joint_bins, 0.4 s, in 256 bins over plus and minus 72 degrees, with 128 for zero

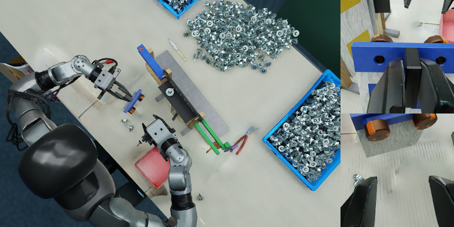R joints -45 -57 31 -27 47 32 41, 235 -5 147, 9 88 -47, 99 -11 -1, 37. L joints -13 68 -1 -20 -48 14 -59, 236 99 154, 21 -92 -33, -98 -20 -5, 10. Camera 201 -133 1013, 11 12 -99, 72 -69 0

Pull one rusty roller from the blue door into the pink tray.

128 128 128 128 128 128 128 118 113 126 114 129 132 131 121 0
